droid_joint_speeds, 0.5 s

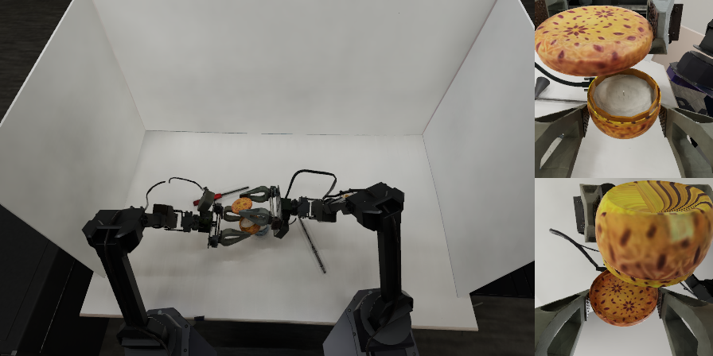R joints 20 30 35 -63 -86 -138, 329 43 233, 10 98 16, -94 4 34, 61. L joints -6 26 39 95 -80 -47, 289 41 169, -11 -98 -19, -94 4 35, 62. Camera -104 -4 1067, 52 -3 -85, -9 -100 -2

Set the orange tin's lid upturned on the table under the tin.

[0.00, 0.00, 0.00, 0.00, 0.00, 0.00, 0.38, -0.01, 0.00, 0.00, 0.00, 0.00, 0.00, 0.35]
